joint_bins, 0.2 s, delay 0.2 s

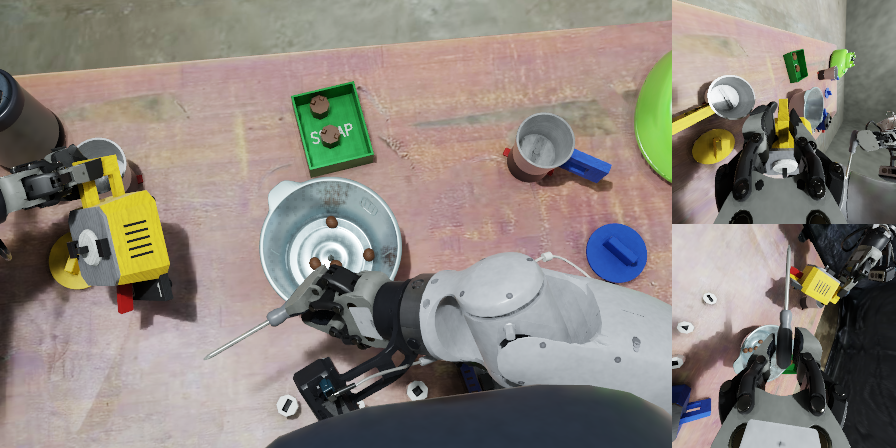R joints -47 -47 25 -124 -88 -41 28, 296 51 243, 19 75 -64, 69 36 63, 24. L joints 46 -33 -35 -68 -24 -23 -47, 484 288 187, 38 -73 -57, -17 -66 73, 14. Camera 194 27 1082, 22 -2 -98, -9 -100 0

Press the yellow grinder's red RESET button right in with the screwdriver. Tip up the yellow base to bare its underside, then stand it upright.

138 116 110 140 144 134 141 0 125 126 134 119 146 144 131 0
